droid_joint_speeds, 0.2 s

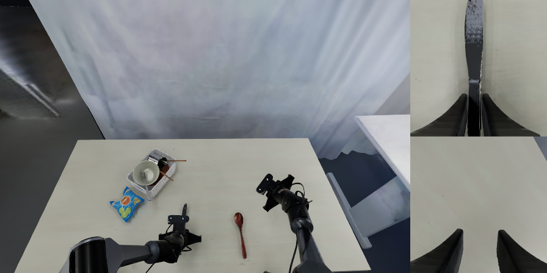R joints -13 75 -43 12 27 -73, 323 -349 176, 62 -5 -78, 59 -63 51, 30. L joints -68 102 -44 50 31 -108, 201 26 33, 51 -5 -86, -7 -100 2, 11. Camera -68 -34 955, 66 -4 -75, -3 -100 3

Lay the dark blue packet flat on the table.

[0.00, 0.00, 0.00, 0.00, 0.00, 0.00, 0.70, -0.01, 0.09, 0.04, 0.22, -0.08, -0.23, 0.76]
